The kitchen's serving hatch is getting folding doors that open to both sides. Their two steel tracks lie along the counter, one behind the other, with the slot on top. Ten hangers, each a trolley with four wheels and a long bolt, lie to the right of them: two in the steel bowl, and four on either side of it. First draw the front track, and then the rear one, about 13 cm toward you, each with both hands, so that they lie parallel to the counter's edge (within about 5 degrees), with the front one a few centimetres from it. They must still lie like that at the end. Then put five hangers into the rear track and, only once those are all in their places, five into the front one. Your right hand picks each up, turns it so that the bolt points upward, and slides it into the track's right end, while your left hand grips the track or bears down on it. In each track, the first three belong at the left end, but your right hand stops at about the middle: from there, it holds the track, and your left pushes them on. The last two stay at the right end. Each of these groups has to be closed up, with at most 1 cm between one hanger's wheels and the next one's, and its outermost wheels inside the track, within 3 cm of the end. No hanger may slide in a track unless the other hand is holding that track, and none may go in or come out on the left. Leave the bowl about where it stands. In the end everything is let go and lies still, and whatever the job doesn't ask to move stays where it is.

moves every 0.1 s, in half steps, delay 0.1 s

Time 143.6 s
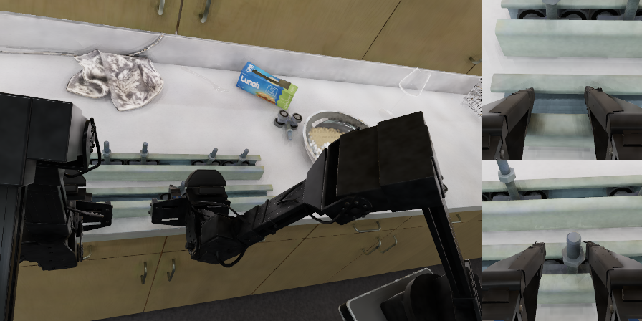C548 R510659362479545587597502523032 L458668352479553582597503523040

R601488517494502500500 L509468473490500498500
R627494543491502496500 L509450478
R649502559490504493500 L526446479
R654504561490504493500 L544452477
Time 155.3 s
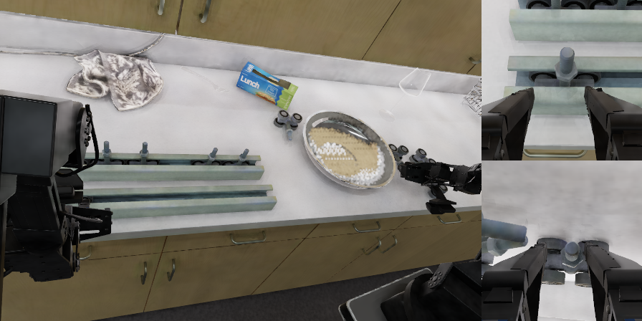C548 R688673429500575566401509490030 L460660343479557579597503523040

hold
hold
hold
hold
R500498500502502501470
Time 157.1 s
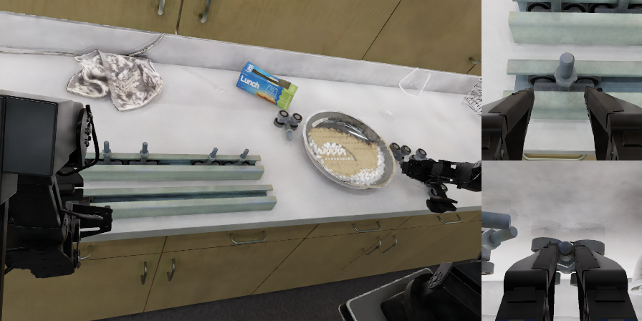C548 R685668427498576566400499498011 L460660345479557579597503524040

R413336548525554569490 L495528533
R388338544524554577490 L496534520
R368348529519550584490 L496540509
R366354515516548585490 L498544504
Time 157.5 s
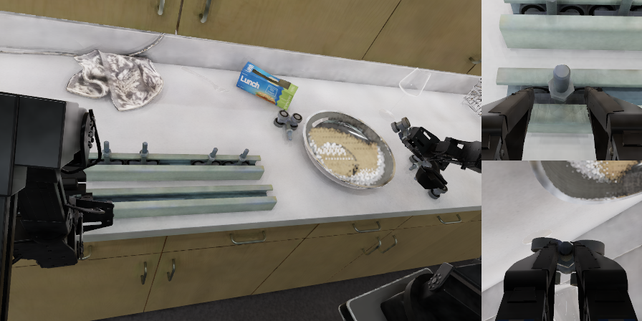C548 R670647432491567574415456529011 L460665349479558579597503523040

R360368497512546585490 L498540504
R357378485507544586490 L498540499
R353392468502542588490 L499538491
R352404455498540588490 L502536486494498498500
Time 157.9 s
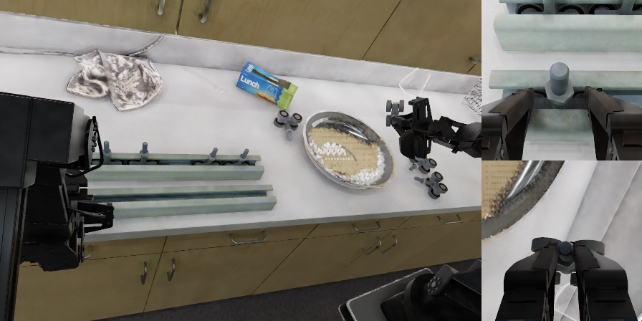C548 R646630429480558579460422547011 L459668351479554581597504523040

R350426439492538590490 L501536481493498497500
R352438429487538592490 L501534481491500496500
R356466413478538593490 L501532481491500496500
R364482406474538591490 L500532480491498496500
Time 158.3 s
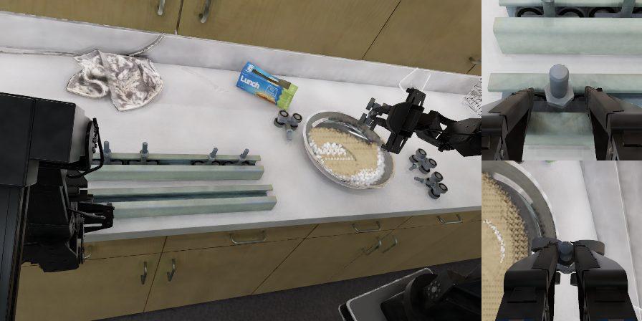C548 R619622417470552580519421558011 L459668352479553582597504523040

R380514399465540587490 L501532481491498496500
R386538393458540584490 L502532479491498496500
R408570400452540573490 L501530481491498496500
R424592407447538564490 L502532479491498496500
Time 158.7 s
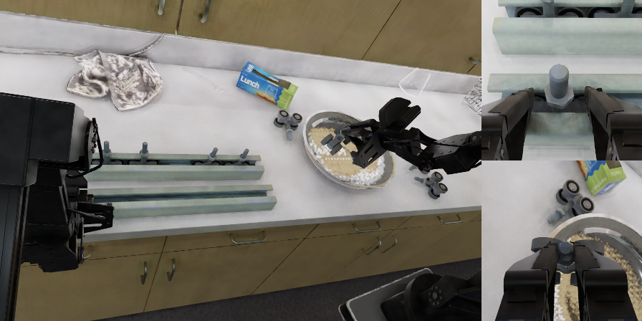C548 R598627398463554575566459562011 L459668352479553582597504522040

R447610425449532548490 L501532481491498496500
R461618438455526535490 L501532481489498495500
R473602460470516520490 L501532481489498495500
R480584476482508512490 L502532479488498497500
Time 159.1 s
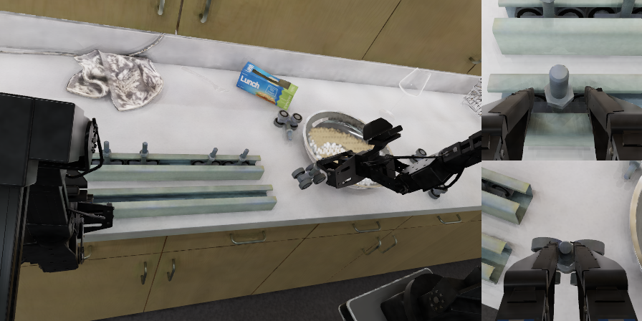C548 R589645385460565565583496555011 L459668352479552582597503523040

R483562489493504506490 L502532479490498498500
R486548498 L501532481491498496500
R487528505 L501532481491498496500
R491516505 L500532478490498498500
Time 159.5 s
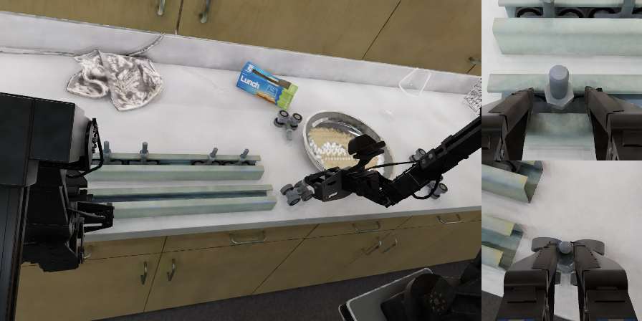C548 R586656382460568562585502553011 L459668352479553582597503523040

R494506504 L500532478490498498500
R496502505 L502532479490498498500
R496502505 L502532479488498497500
R495502502 L502532479488498497500
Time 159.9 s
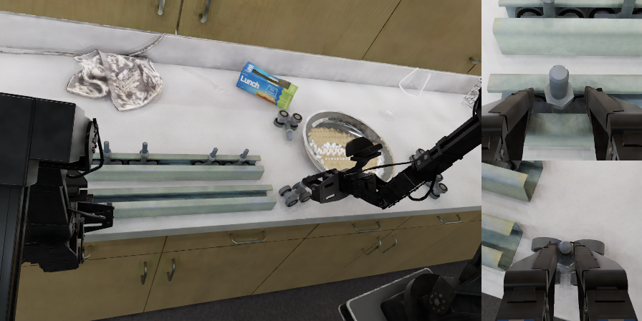C548 R586657382460567562585502553011 L459668352479552582597503523040

R496500505 L500530480490498498500
R497500503 L500532478490498498500
L500532478491500496500
L500532478491500496500
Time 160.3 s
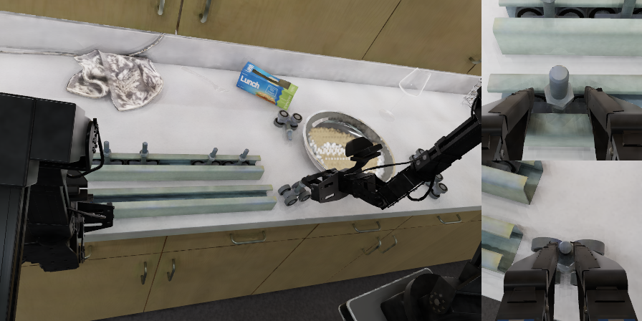C548 R586657382460567563585502553011 L459668352479553582597503523040

L500532478490498498500
L500532478488498497500
L502532479490498498500
R490500498 L500530480490498498500
R483500495 L501534477488498497500
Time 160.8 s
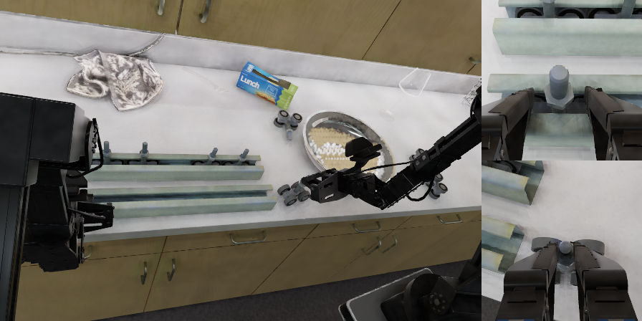C548 R585657383459566563585502553011 L459668352479552582597503523040

R471500492 L502532479490500498500
R466502488 L502532479490498498500
R467502486 L502532479490498498500
R473502486 L502532479488498497500
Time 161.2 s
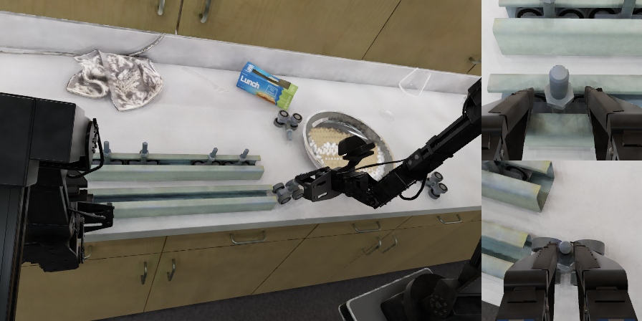C548 R580657383459566563585502553011 L459668352479552582597503523040

R483504495 L500532478489500495500
R484506502496502500490 L501532477488500497500
R482506506 L502530479490498498500
R482504507497502501490 L502532479490498498500
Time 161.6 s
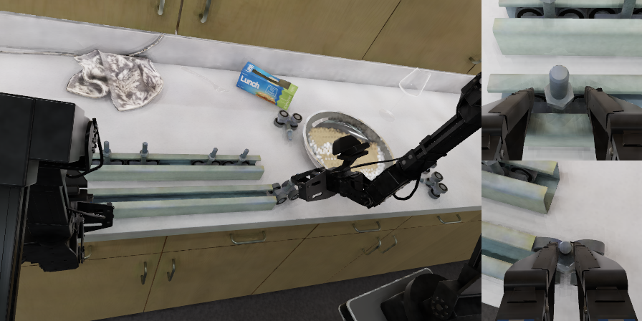C548 R578658382461567563586502552011 L459668352479553582597503523040

R479500504500512500490 L502530479491498496500
R476502496502520501490 L501534477488500497500
R470502489500526500490 L500532478490500498500
R468502484499530502490 L504530480490500498500
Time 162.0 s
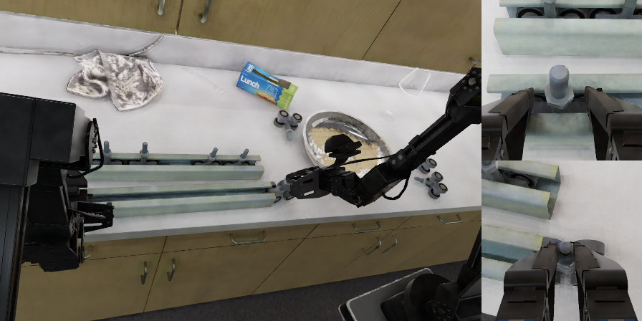C548 R575659383466567566590502544011 L459668352478552582597503523040

R469500485499528502490 L502532479490500498500
R469500485500522500490 L502532479490500498500
R477500488500514500490 L502532479488500497500
R478500491500508500490 L502532479488500497500
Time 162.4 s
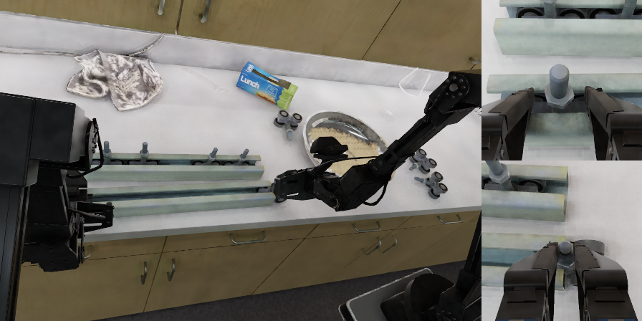C548 R569659381475567570595502532011 L459668352478552582597503523040

R483500493500496500490 L502532479488500497500
R489500495500484500490 L502532479490500498500
R486500487500488500490 L503532477490500498500
R486500481 L502532479490500498500
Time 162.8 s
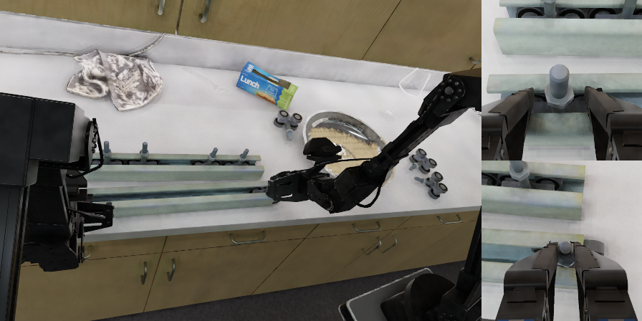C548 R565659379473566570594502535011 L459668352479553582597503523040

R482500475500506500490 L504530480490500498500
R475500472499512502490 L502530479490500498500
R482500475497508501490 L502534479488500497500
R489500485 L504530480490500498500
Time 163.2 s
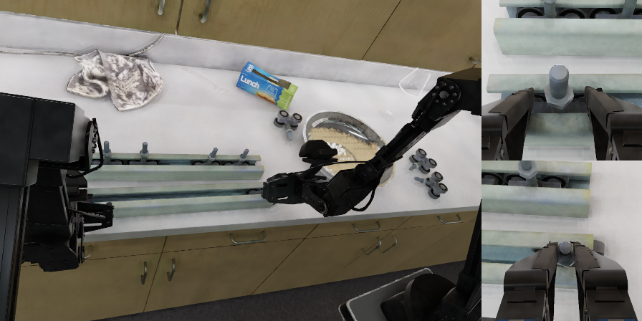C548 R562659377475566571595502532011 L459668352479552582597503523040

R500500494 L503534477488498497500
R507500494 L503534477488498497500
R505500493 L500532478490498498500
R507500494 L502532479490500498500
R504500495 L501534477488500497500
R504500495 L503534477488500497500
L502532479490500498500
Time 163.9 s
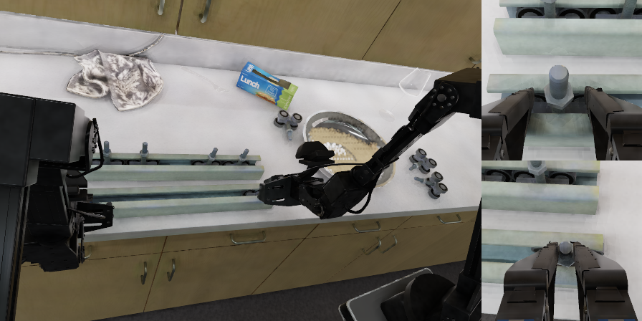C548 R561659376475566571595503531011 L459668352478553582597503523040

R503500497 L502532479490500498500
L502532479491500496500
L502532479491500496500
L502532479488500497500
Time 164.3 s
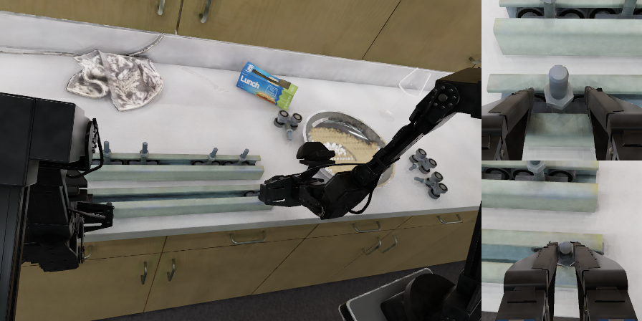C548 R561659375475567570595503531011 L459668352479552582597503523040

L502530479491498496500
L503532477488498497500
R492498499 L503532477488498497500
R486500498 L502532479490498498500
R467500497501500503490 L502532479490500498500
R443498496 L502532479488500497500
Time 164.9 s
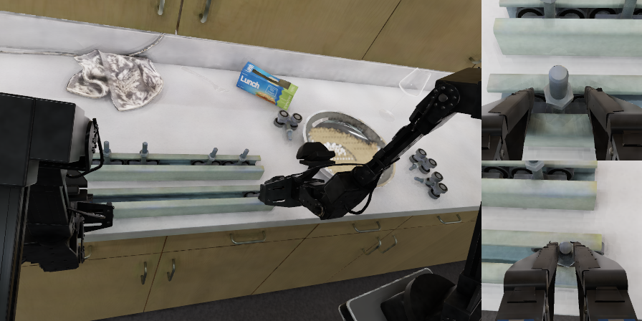C548 R561659375476567570595503530011 L459668352478552582597503523040

R421498491 L502532479491500496500
R411500489 L503534477489500495500
R409500490 L502532479490500498500
R407502489 L503532477488498497500
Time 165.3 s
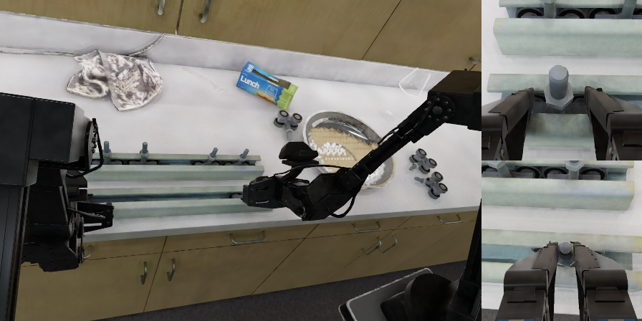C548 R550659372475567570595503530011 L459668352479552582597503523040

R407502489 L502532479490498498500
R405500488 L502534479488498497500
R406502486 L503532477488498497500
R404502486 L502532479490500498500
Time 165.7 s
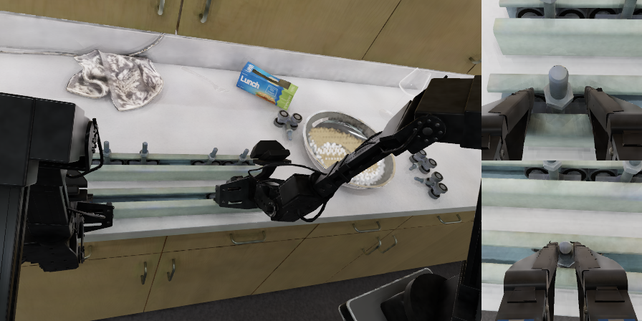C548 R536659369475567570595503531011 L459668352479552582597503523040

R404502486 L503534477488500497500
R404500486 L502532479490500498500
R412502487 L502530479491500496500
R416500488 L502532479491500496500
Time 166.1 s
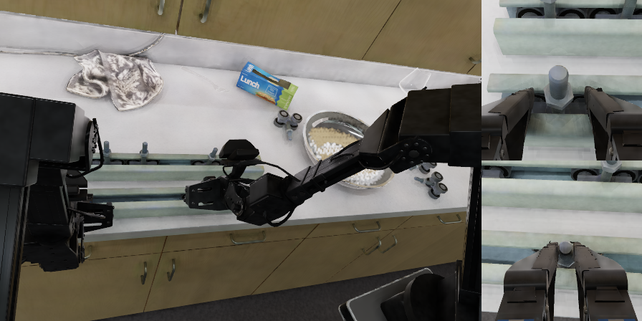C548 R522659366475567570595503531011 L459668352479552582597503523040

R431500493 L502532479491498496500
R442500493502500501490 L502532479490498498500
R460498498 L500530478490498498500
R468498499 L503534477488498497500
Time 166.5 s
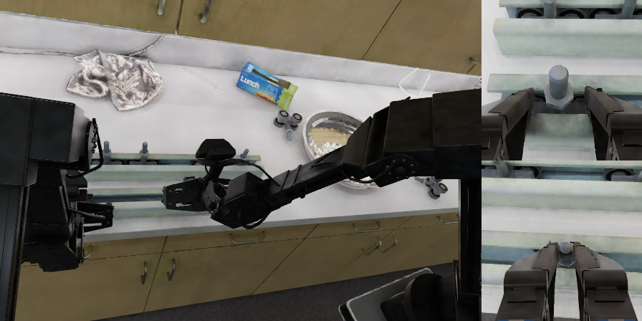C548 R513659364476567570595502530011 L459668352479552583597503523040

R478500500502500501523 L500532478488498497500
R482500501502500501523 L503532477488500497500
R482498501502498501518 L502532479488500497500
R487502501 L502530479490500498500
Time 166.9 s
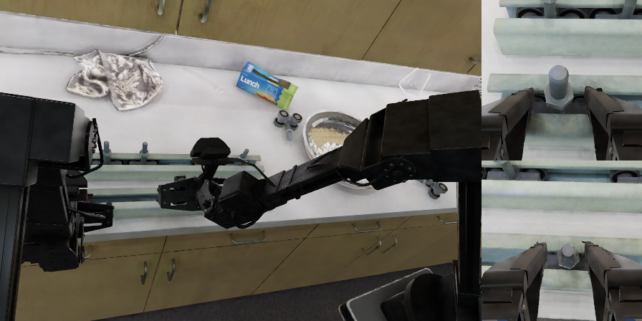C548 R511659364477567570596502529031 L459668352479552582597503523040

R487502501 L503532477490498498500
R485502500 L502532479490500498500
R491504501 L503534477488500497500
R495502496 L502530479490500498500
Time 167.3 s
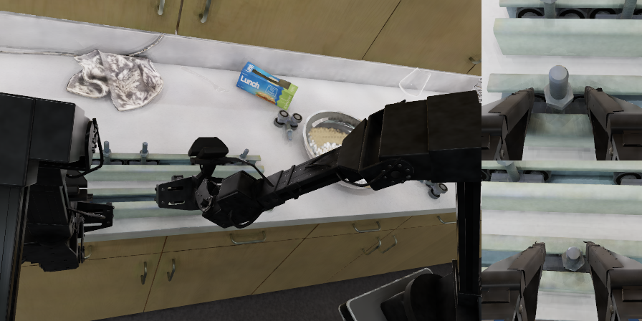C548 R510659364476567571595503530032 L459668352479552582597503523040

R500500496 L502532479490500498500
R505496483 L503528477488500497500
R513492469 L502522479490500498500
R542492472503502499500 L504506480490500498500
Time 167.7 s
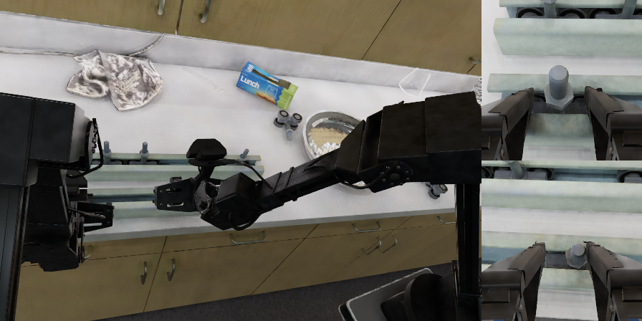C548 R510659362476567570595502530032 L459668352479553582597503523040

R565484486506504502500 L505490478490500498500
R599488518510506502500 L505470474490500498500
R625494542513508501500 L503454477
R646500561513508499500 L519452475
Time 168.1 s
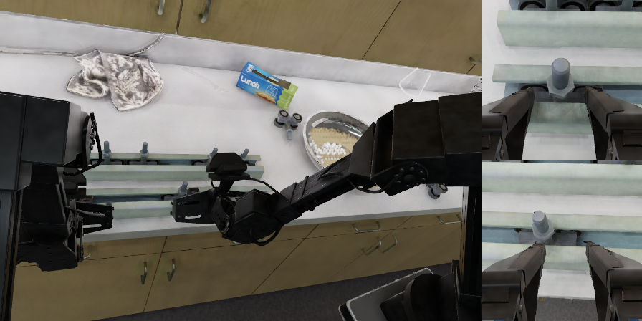C548 R521659360477565573596502529032 L459665349479557580597503523040

R651502564513508499500 L537458474
R640506555513506501500 L575476486
R629514544511506500500 L602484504
R597530523505504498500 L626496521
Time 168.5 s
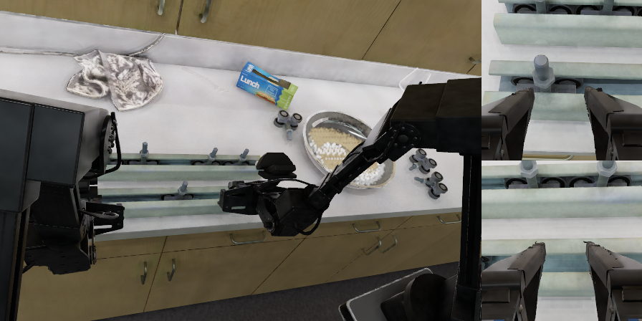C548 R544660372480558579597501523032 L467659346479558579597503524040

R569540512 L635500531
R536546498 L639500541
R523550492 L638508539
R515546491 L633510534
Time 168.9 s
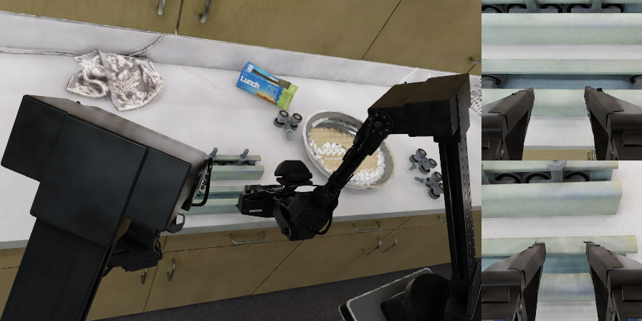C548 R554666375481556580597500523032 L490659350479557579597504522040

R511540494 L627510534
R510526496 L593508526
R513524490 L566508519
R515522489494502498500 L531504513
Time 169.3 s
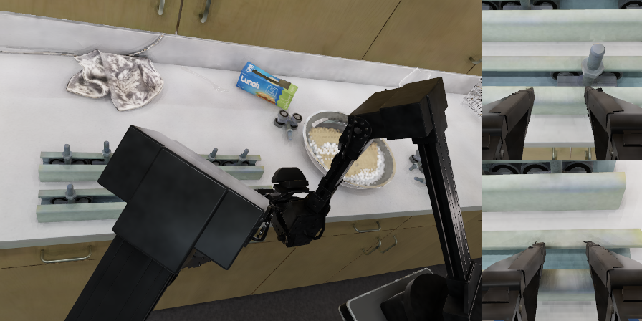C548 R554669375480554582597500523032 L509660354479557579597504522040

R514524488493502497500 L516504509
R515522489493502497500 L508504506
R514522488492502499500 L507504505
R515522489493502497500 L508504506
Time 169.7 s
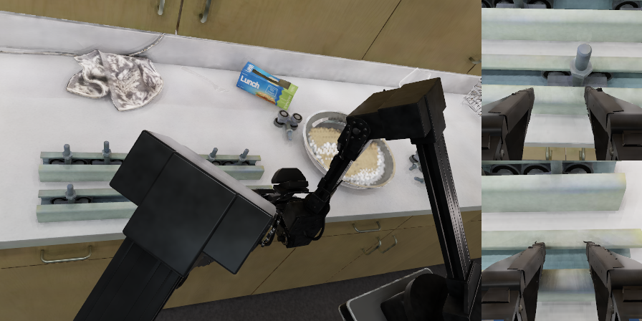C548 R554669375480553582597500523032 L511660355478558579597504524040

R515522489493502497500 L509504504
R514524488493502497500 L507502505
R514524488492502499500 L505500504
R514522488492502499500
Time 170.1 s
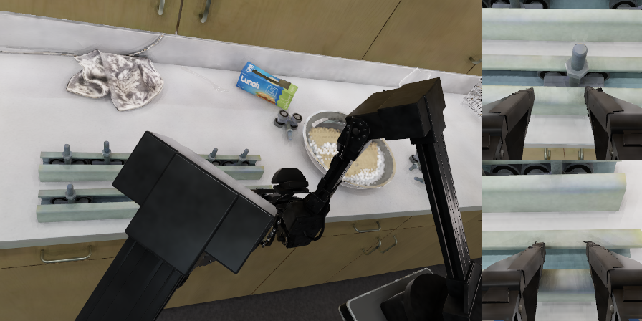C548 R554669375480553582597500523033 L512660355478558579597504524040

R514522488492502499500
R515522489493502497500
R516524487491502496500
R515522489493502497500
R516524487490504498500
R515524489490502498500
R516524487491502496500 L501502507
R516524487491504496500 L502504516
R516524487490504498500 L498512530
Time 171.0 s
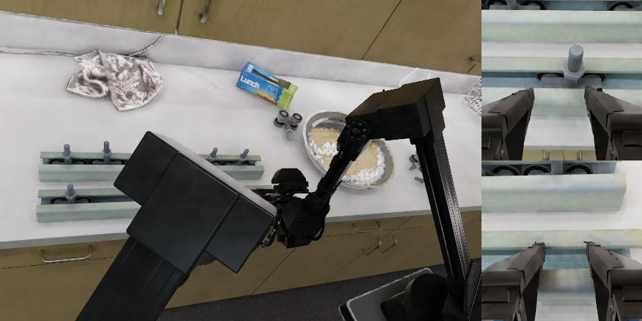C548 R554669375480553582597500523033 L513661356479557579597504523040

R514524487490502498500 L497516542
R516524487491502496500 L487518540
R516524487491502496500 L479514535
R516524487491502496500 L464508518
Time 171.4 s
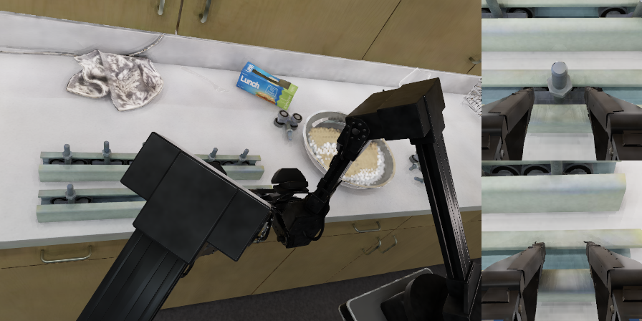C548 R554669375480553582597500523033 L514663362480557579597504522040

R514524487491502496500 L454504507
R516524487491502496500 L435504494
R516524487490502498500 L419504481
R516524487490502498500 L403500478
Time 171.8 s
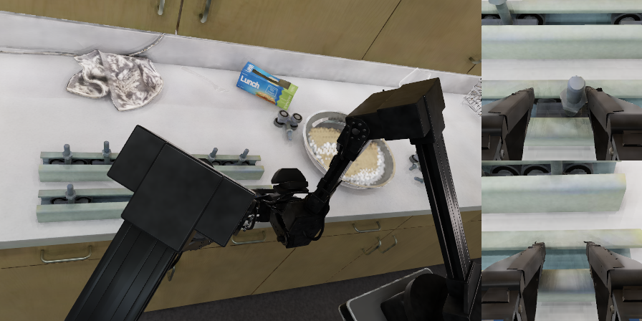C548 R554669375480553582597500523033 L508665363481557580598504521040

R515524489493502497500 L395492482
R514524488493502497500 L395492482
R516522487491502496500 L400490480
R514522487490502498500 L403490478
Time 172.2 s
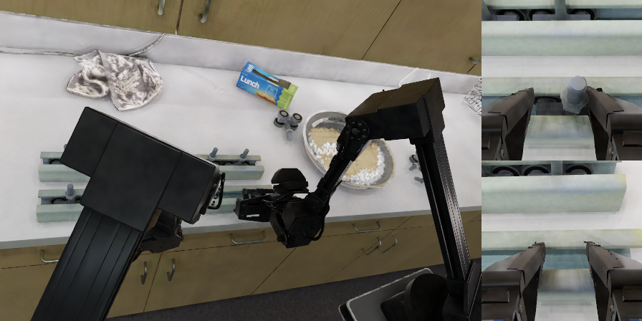C548 R554669376480553583597500523033 L493666360480558579598504521040

R516524487490502498500 L403492477
R516524487491502496500 L413490479
R516522487491502496500 L422490480
R514522487491502496500 L440490483
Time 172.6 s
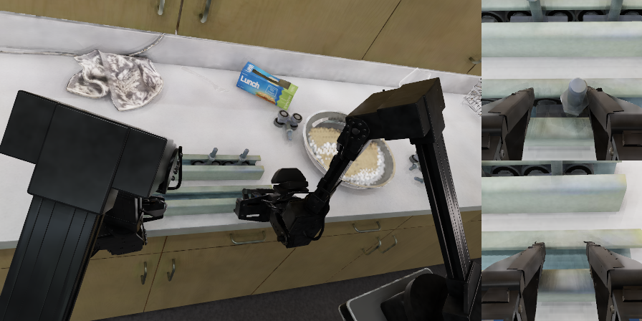C548 R554669376480553582597500523033 L480665357480558579598504521040

R514522487490502498500 L454492485
R516524487490504498500 L468492489
R514524487491502496500 L476492490
R514522487491502496500 L481490490501492498500
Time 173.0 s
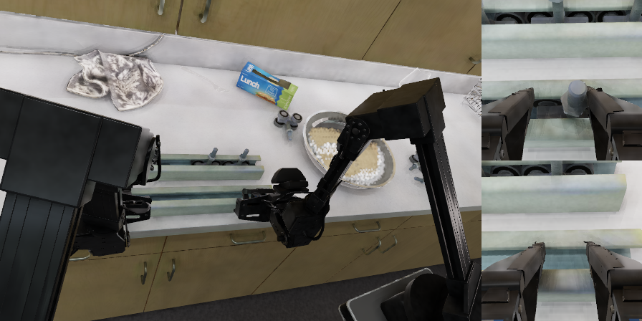C548 R554669376480553582597500523033 L476665356481557580598504520040

R514520487493502497500 L488490488501492498500
R516510487491504496500 L500486480501492498500
R516498487491502496500 L512482471
R518476488492504499500 L505478457
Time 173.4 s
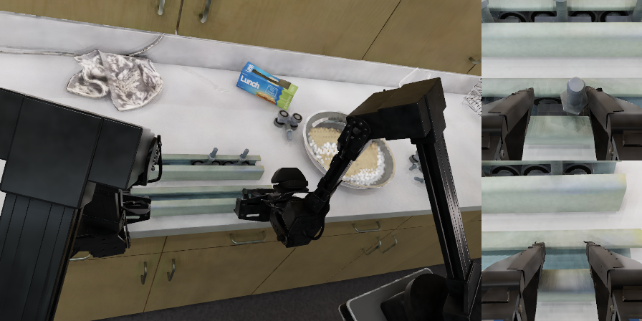C548 R554669375481554582597500523033 L476664355480557579598504522040

R518454488494504500500 L496472448
R541438500497524507500 L473476452
R563434509497542516500 L455482457
R602442521498570532532 L453488472
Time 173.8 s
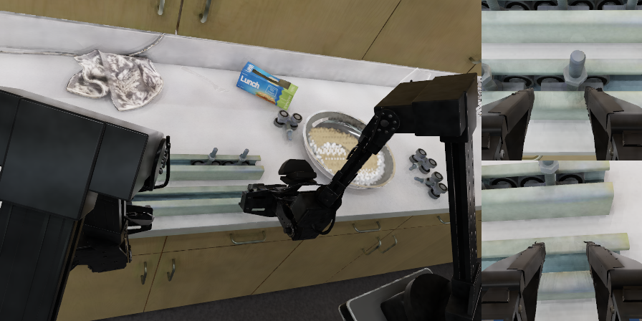C548 R556662375485556582599503516033 L476661348480557580598504521040

R629448528499592543532 L458492480
R644456535505604550520 L478494486
R644458535511606552500 L489494489
R636464533515606552500 L491494492
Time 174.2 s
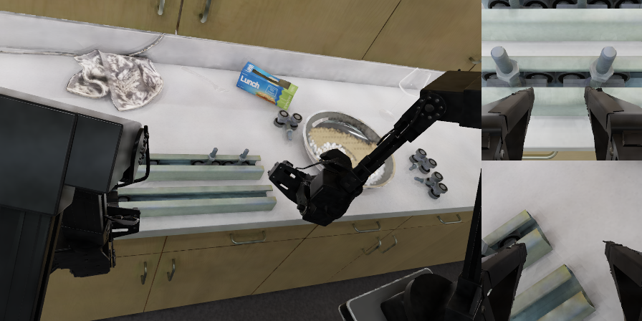C548 R576653382514555582589530465064 L472661346480557580597504522040

R630466536519606553500 L491492492
R622470534527604555500 L491494492
R620472533531602556500 L491494490
R616478534534600553500 L490496493
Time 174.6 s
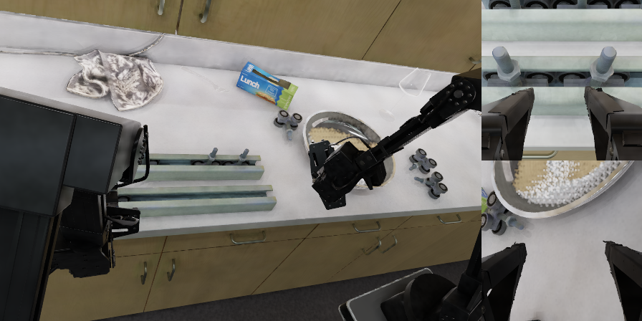C548 R598647389544555570538560429064 L471660346480557580597504522040

R614480533536600554500 L493500495
R613482535539600551500 L494500498
R612484534542600550500
R612488534546598550500
